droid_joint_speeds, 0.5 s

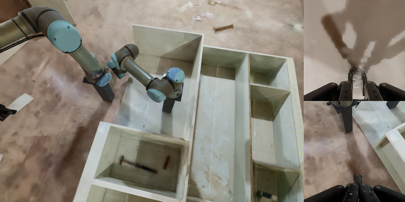R joints 55 -82 78 -71 -92 -4, 465 -477 790, -23 13 -97, 50 87 0, 0. L joints 325 8 61 -186 -114 40, -410 -324 19, -56 -10 -82, 17 -98 0, 17. Camera 574 270 1586, -37 -8 -93, -21 98 0

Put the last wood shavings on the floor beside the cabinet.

[0.00, 0.00, 0.00, 0.00, 0.00, 0.00, 1.00, 0.00, 0.00, 0.00, 0.00, 0.00, 0.00, 0.51]
